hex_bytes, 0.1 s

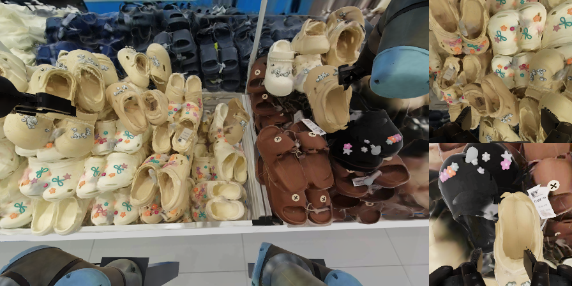R 416 355 421, 34 89 31, -94 32 13, 56. L -373 325 287, -1 87 49, -100 -1 -1, 88. Camera 1688, 0 85 53, 100 0 0

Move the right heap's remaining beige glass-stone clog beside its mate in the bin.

7FF7FD8EE8008008005D7800800800800800800000
